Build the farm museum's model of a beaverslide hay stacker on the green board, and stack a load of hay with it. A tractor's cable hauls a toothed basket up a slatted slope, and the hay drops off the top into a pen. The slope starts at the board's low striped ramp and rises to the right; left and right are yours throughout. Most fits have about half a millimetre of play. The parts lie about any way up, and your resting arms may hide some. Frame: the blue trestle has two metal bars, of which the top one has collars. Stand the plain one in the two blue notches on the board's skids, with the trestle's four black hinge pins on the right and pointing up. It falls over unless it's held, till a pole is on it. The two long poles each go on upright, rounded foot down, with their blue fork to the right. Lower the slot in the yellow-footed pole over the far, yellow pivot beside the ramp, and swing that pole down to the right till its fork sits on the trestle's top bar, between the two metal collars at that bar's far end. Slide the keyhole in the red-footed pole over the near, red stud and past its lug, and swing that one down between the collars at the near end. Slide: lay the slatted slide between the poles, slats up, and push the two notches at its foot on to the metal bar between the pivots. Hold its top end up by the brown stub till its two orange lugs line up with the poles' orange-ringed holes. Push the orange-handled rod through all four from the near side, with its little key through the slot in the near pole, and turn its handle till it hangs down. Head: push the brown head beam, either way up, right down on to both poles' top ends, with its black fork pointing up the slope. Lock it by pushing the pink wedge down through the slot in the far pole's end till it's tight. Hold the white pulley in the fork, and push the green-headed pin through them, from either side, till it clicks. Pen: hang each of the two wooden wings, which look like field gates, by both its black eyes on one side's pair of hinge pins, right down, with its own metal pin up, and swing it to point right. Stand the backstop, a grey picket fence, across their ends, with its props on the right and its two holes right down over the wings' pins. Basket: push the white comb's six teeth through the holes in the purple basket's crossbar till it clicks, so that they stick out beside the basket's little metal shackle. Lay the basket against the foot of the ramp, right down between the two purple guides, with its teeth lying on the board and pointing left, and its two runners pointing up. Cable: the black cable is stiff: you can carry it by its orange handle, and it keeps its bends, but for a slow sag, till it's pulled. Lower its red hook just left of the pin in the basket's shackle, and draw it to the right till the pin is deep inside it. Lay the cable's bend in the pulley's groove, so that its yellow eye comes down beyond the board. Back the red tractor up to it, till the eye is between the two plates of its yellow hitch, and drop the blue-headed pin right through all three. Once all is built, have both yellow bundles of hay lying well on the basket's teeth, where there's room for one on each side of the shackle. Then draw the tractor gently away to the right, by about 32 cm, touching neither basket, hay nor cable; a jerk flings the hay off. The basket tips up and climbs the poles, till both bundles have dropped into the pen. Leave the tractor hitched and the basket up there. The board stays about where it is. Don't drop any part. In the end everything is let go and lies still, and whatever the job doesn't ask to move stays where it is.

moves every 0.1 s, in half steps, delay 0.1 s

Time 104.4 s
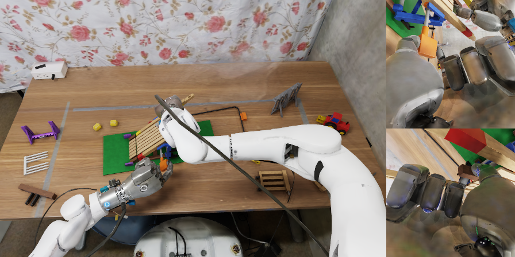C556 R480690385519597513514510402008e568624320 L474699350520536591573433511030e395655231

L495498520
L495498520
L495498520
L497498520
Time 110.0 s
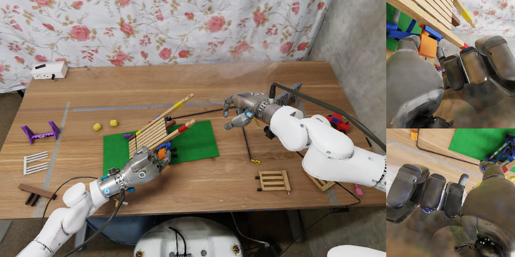C556 R528661369465593508490504401028e624611271 L472699360521534592569429511030e394656241

R709508435487554541500e497638229 L500500500497500510490
R771516429485572543500e484632194 L500500502497500518490
R833538427482588537505e471608177 L500498502497500522490
R874558420476600531505e458578181 L500498502497500522490
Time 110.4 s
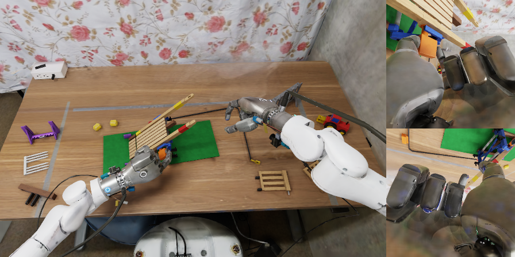C556 R532658364449585509481499402030e622625251 L472699360518538591576436512030e391653242

R884580412475606522500e451544208 L500498502497500522490
R857590407473600512500e445516260 L500498502497500522490
R784592410476584502500e452500339 L500498502497500522490
R681572431482560499500 L500498502497500522490
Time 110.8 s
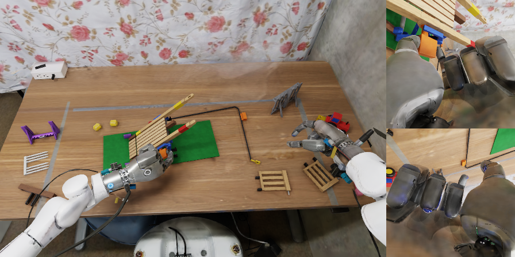C556 R590672351451583528431483430032e615635218 L472699360512543590584448514030e387649244

R621562454488546497500 L500498502497500522490
R619566460488544493500 L502498502499500522490
R613576459485542491500 L502498502499500522490
R611582461485542489500 L500498502497500520490
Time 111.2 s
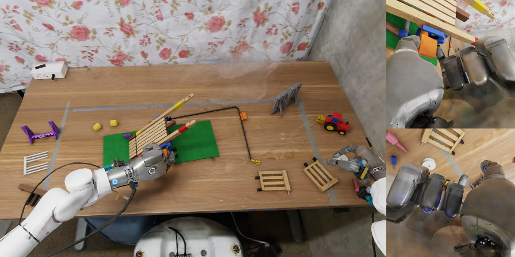C556 R615684342466587535412483456032e611637211 L473699360505546588591461515030e385646246

R606584465485540485500 L500496502497500516490
R602588466483540483500 L500496502499500514490
R590586472483534483500 L500498502501500508490
R578582477485528483500
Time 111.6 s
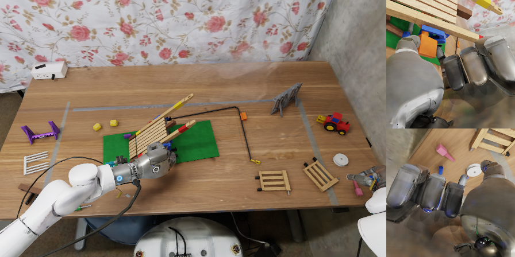C556 R637700335487594532402491485032e610642216 L473699360501548588594470516030e384645248

R559572482489522485500
R545566485491516489500
R529550490492510493500
R519536491494508496500
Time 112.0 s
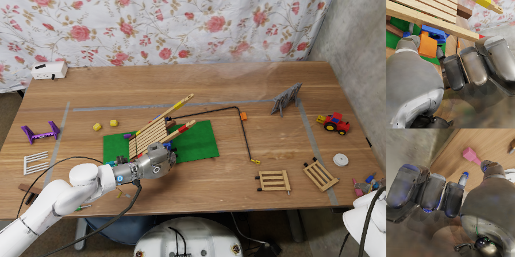C556 R648712332499596527400499497032e608647222 L473699360501548588594470516030e384645248

R508518497
R500508498
hold
hold
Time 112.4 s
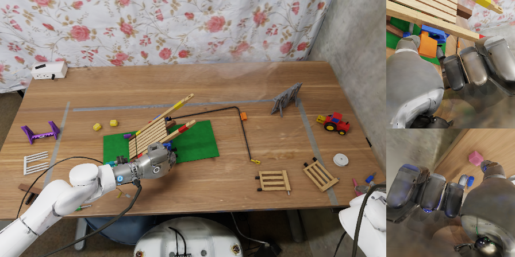C556 R649714332500596526400500499032e607648223 L473699360501548588594470515030e384645250

hold
L500498502497500514490
L502498502494500530490
L504498502494500536490
L504498502494500536490
L504498502494502536490
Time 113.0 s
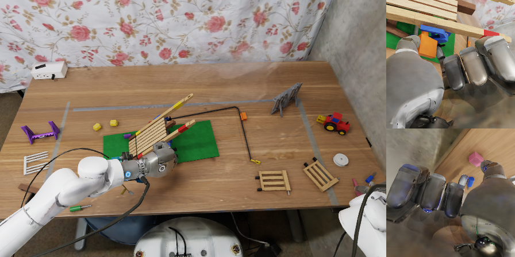C556 R649714332500597526400500499032e607648223 L473699360489551586598493517030e386645257

L504498502494502536490
L506500502494502536490
L506500502494502536490
L506500502494502536490
